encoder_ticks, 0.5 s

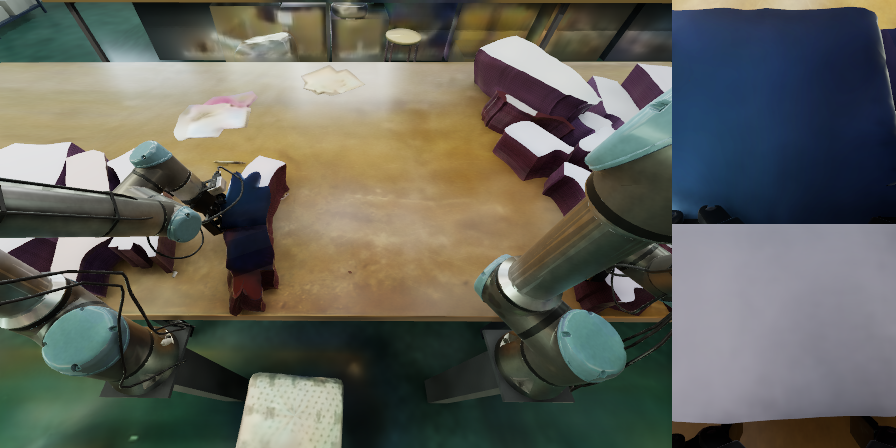R joints 33 -98 150 -154 -100 -138, 253 -703 48, -5 -26 -97, -98 18 0, 86. L joints 63 -87 140 -154 -104 -128, 393 345 54, 6 -31 -95, -99 -17 0, 87. Camera -123 -1 763, 59 1 -81, 1 -100 0
2424,937,3754,301,906,483,86,2763,1054,3641,294,864,590,87

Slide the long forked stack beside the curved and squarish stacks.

2422,940,3752,299,908,481,86,2576,1195,3541,151,841,425,88
